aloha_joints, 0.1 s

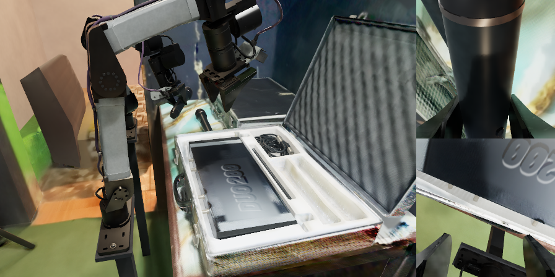R joints 12 94 112 -87 -10 -6, 292 -185 274, 30 25 -92, 37 -92 -13, 57. L joints -39 66 55 -58 -6 72, 221 164 139, 35 -14 -93, -87 32 -37, 35. Camera 123 -841 529, 18 86 -47, 98 -20 0
[-0.680, 1.160, 0.961, -1.007, -0.109, 1.264, 0.40, 0.216, 1.640, 1.955, -1.524, -0.177, -0.112, 0.66]

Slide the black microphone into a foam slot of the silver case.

[-0.771, 1.142, 0.992, -0.883, -0.197, 1.324, 0.20, 0.277, 1.697, 1.999, -1.535, -0.247, -0.139, 0.65]
